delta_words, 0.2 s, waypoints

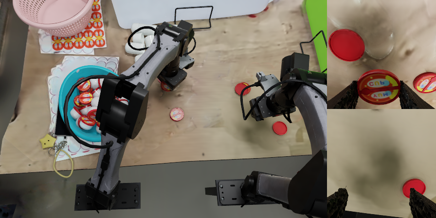R 322 725 242, 0 100 6, 97 -1 24, 72. L 11 755 357, -4 100 -7, 72 -2 -70, 48. Camera 815, -1 94 33, 100 1 0

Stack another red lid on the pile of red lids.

R right 21 down 3 near 11 ccw 3 open 1 L right 15 up 28 near 20 tipaway 4 ccw 1 tipright 2 close 12
